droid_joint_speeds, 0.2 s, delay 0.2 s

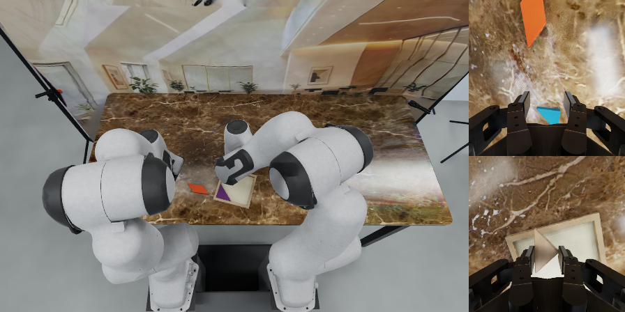R joints 14 9 14 -149 -6 158 18, 383 -12 66, 0 0 -100, -51 -86 0, 30. L joints 20 -6 -13 -167 -4 161 73, 337 270 77, 0 0 -100, -95 30 0, 44. Camera -139 9 1144, 48 -1 -88, -1 -100 1

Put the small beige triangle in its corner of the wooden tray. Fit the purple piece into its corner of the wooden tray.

[0.05, 0.06, 0.05, 0.05, -0.07, 0.00, -0.10, 1.00, 0.04, 0.02, 0.01, 0.01, 0.02, 0.01, -0.12, 0.48]
